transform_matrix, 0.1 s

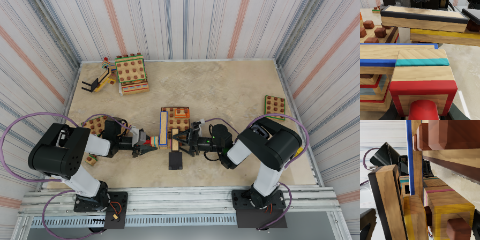R 213 6 88, 17 97 -16, -3 -16 -99, 88. L 214 101 63, 3 -97 -24, -100 -3 1, 31. Camera -113 -6 845, 49 0 -87, -2 -100 -1
right matrix: 0.985 -0.030 0.167 0.213 -0.170 -0.162 0.972 0.006 -0.002 -0.986 -0.165 0.088; gripper: 0.088
left matrix: 0.018 -1.000 0.025 0.214 -0.244 -0.029 -0.969 0.101 0.970 0.012 -0.244 0.063; gripper: 0.031

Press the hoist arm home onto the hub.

right matrix: 0.985 -0.044 0.166 0.213 -0.171 -0.173 0.970 0.005 -0.014 -0.984 -0.178 0.084; gripper: 0.089
left matrix: 0.018 -1.000 0.024 0.214 -0.244 -0.028 -0.969 0.101 0.970 0.011 -0.244 0.063; gripper: 0.000
